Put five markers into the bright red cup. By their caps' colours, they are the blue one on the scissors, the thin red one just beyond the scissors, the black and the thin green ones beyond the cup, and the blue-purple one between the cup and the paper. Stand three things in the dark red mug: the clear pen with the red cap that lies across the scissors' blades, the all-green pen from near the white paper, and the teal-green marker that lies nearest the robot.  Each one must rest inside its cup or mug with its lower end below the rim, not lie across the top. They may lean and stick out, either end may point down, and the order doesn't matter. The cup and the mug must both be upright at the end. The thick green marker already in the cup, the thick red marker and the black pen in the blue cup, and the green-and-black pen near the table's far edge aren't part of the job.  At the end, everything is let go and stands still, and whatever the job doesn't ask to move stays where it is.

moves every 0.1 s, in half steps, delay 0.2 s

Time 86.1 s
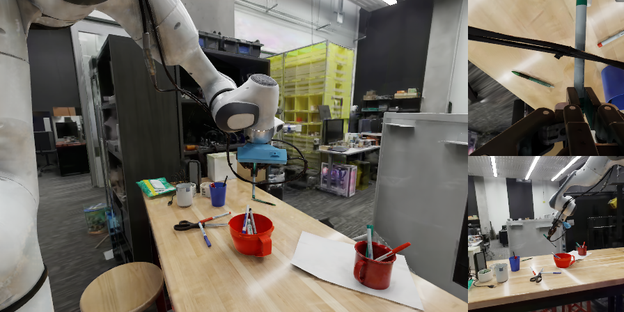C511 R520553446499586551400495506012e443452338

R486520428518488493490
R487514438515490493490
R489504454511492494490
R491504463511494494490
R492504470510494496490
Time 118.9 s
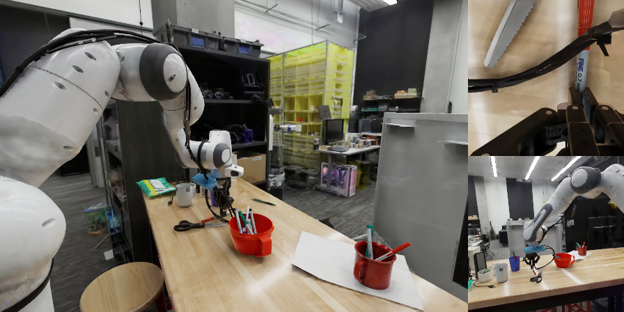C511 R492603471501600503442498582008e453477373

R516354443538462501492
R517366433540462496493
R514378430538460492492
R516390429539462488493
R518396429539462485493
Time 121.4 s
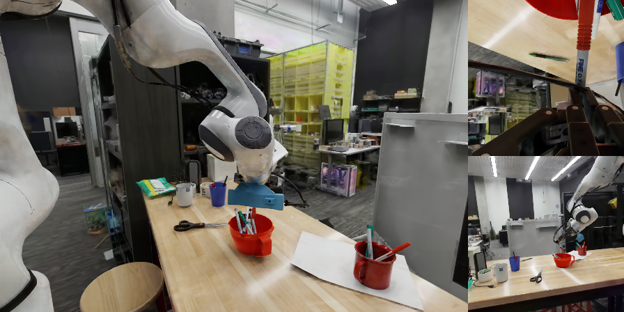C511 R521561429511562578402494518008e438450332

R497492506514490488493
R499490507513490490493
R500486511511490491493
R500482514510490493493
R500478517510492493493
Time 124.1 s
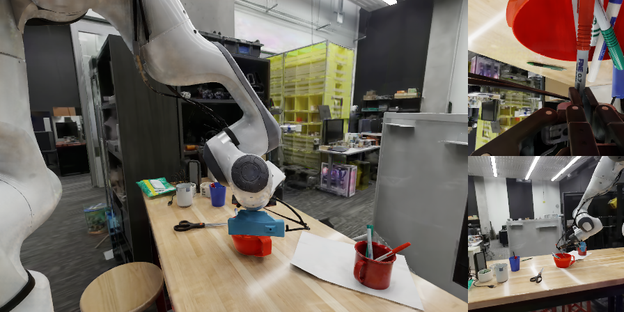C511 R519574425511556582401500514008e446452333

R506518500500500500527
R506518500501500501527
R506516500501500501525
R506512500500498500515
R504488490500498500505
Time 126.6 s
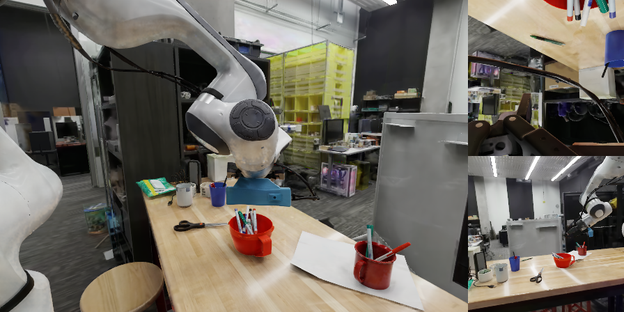C511 R519548413511555583401500513088e421448325

hold
hold
hold
hold
hold
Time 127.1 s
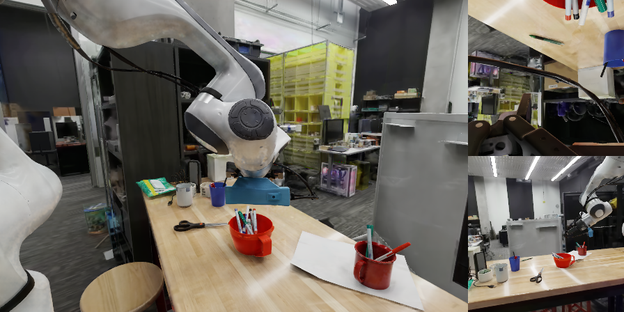C511 R518548413511555583401500513088e420448324

hold
hold
hold
hold
hold
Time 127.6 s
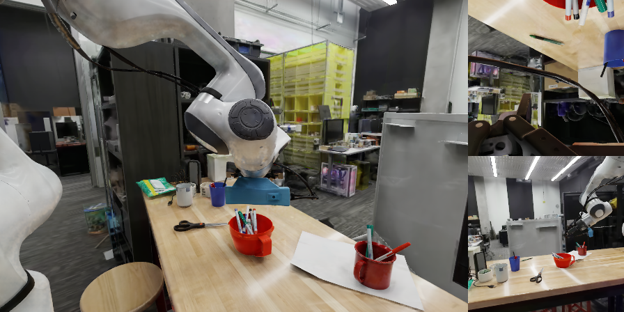C511 R518548413511555583401500513088e420448324

hold
hold
hold
hold
hold
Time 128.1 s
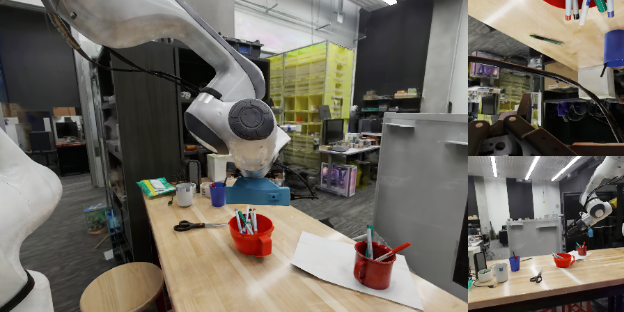C511 R518548413511555583401500513088e420448324

done
